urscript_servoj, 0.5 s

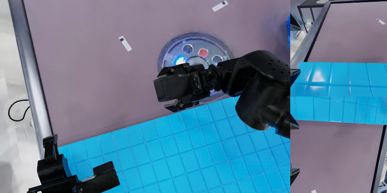R joints -23 -32 53 -96 18 30 45, 442 -64 89, 27 48 -84, 95 0 30, 66. L joints 4 46 -54 -119 -48 60 -18, 365 226 84, 73 2 -68, -68 -3 -73, 67. Camera 158 64 925, 32 -8 -94, -25 -97 0
servoj([-0.3984, -0.5570, 0.9286, -1.6774, 0.3092, 0.5206, 0.7858]) # right
rq_move(97) # right
servoj([0.0753, 0.7992, -0.9453, -2.0769, -0.8337, 1.0406, -0.3189]) # left
rq_move(96) # left

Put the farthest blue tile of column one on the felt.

servoj([-0.3993, -0.5553, 0.9303, -1.6754, 0.3092, 0.5213, 0.7878]) # right
servoj([0.0930, 0.7896, -0.9456, -2.0540, -0.8229, 1.0295, -0.2837]) # left
rq_move(95) # left
